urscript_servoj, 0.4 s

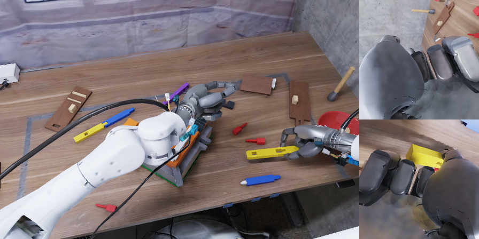R joints -110 -66 27 -114 -3 -2 17, 397 -338 69, -1 42 -91, -97 23 12, 24, tips -30 -141 247, -30 -176 249, -8 -135 151, 11 -139 143, 32 -146 135. L joints 15 40 61 -122 -82 26 37, 504 -163 306, 5 -100 6, 69 -1 -72, 26, tips -21 150 240, -20 183 240, 0 141 147, 18 145 139, 35 150 128. Camera 48 86 883, 55 -12 -83, -21 -98 0
servoj([-1.9235, -1.1567, 0.4791, -1.9976, -0.0563, -0.0329, 0.3000]) # right
rq_move(190) # right
set_thumb([-0.030, -0.141, 0.247]) # right
set_index([-0.030, -0.176, 0.249]) # right
set_middle([-0.008, -0.135, 0.151]) # right
set_ring([0.011, -0.139, 0.143]) # right
set_little([0.032, -0.146, 0.135]) # right
servoj([0.2669, 0.6896, 1.0609, -2.1340, -1.4243, 0.4593, 0.6377]) # left
rq_move(185) # left
set_thumb([-0.021, 0.150, 0.240]) # left
set_index([-0.020, 0.183, 0.240]) # left
set_middle([0.000, 0.141, 0.147]) # left
set_ring([0.018, 0.145, 0.139]) # left
set_little([0.035, 0.150, 0.128]) # left

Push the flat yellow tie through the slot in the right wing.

servoj([-1.8872, -1.1722, 0.3436, -2.4169, -0.0737, -0.6499, 0.1764]) # right
rq_move(255) # right
rq_move(189) # left
set_thumb([-0.021, 0.149, 0.240]) # left
set_index([-0.020, 0.182, 0.240]) # left
